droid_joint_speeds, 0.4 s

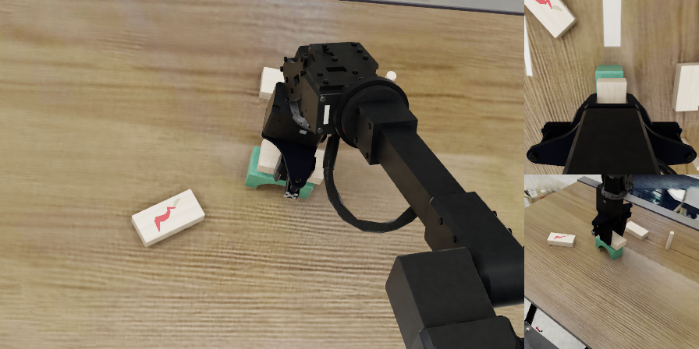R joints 8 15 21 2 53 -71, 315 43 46, 1 1 -100, 98 -20 1, 27. Camera -1 197 729, 39 -17 -90, -4 -99 16

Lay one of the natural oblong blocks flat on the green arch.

[-0.01, 0.02, 0.02, 0.01, -0.04, -0.01, 0.28]
